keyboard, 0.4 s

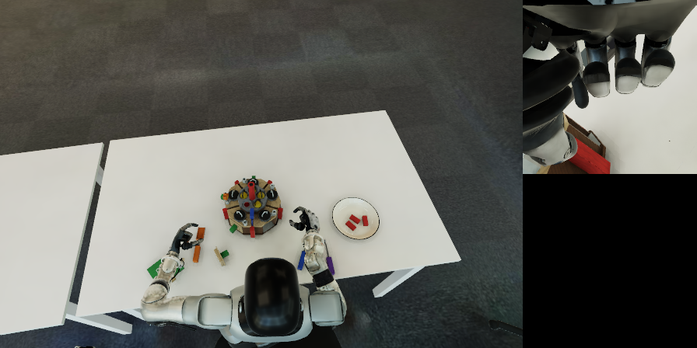R 98 1028 493, -69 60 41, -44 10 -89, 32, tips -13 -75 136, -14 -119 135, 2 -82 86, 16 -84 82, 28 -86 76. L -251 1024 427, 91 8 41, -41 4 91, 52, tips 13 65 139, 10 130 135, 17 82 84, 30 83 78, 44 87 71. Camera 1121, -2 83 56, 100 2 0

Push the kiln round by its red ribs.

R> a24 f16 w19 k3 e5 j4 z3 L> z2
